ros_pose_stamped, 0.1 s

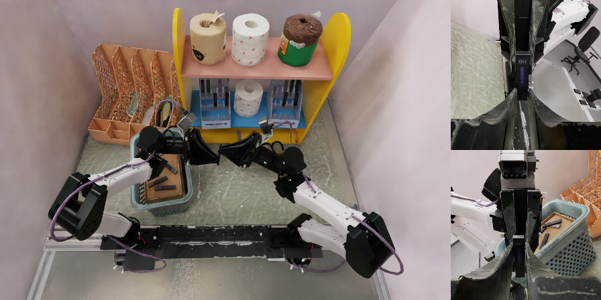R 204 -28 312, 36 90 26, 83 -18 -53, 13. L 190 -2 281, -13 -98 13, -83 18 53, 12. Camera -178 -8 951, 51 -3 -86, -1 -100 3
right_pose: {position: {x: 0.2042, y: -0.0280, z: 0.3124}, orientation: {x: -0.581, y: -0.183, z: -0.500, w: 0.615}}
right_gripper: {position: 0.0125}
left_pose: {position: {x: 0.1898, y: -0.0024, z: 0.2814}, orientation: {x: 0.556, y: -0.356, z: 0.315, w: 0.682}}
left_gripper: {position: 0.0124}

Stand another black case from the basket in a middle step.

right_gripper: {position: 0.0034}
left_pose: {position: {x: 0.1900, y: -0.0025, z: 0.2814}, orientation: {x: 0.557, y: -0.355, z: 0.316, w: 0.681}}
left_gripper: {position: 0.0000}
